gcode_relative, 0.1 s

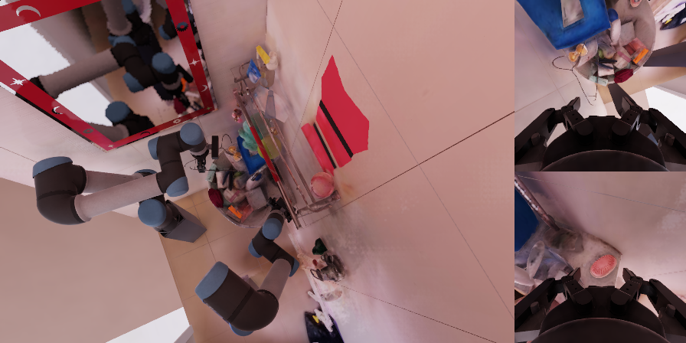R 470 -68 96, 51 19 -84, 16 -98 -13, 85. L 326 300 313, -2 1 -100, -67 -74 0, 85. Camera 214 -149 1527, 19 20 -96, 72 -69 0

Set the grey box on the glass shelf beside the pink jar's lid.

T1 G91 G1 X-1.2 Y1.9 Z-1.2 A0.6 B0.3 C-1.5 S85.0
T2 G91 G1 X0.0 Y0.0 Z0.0 A0.0 B0.0 C0.0 S85.0
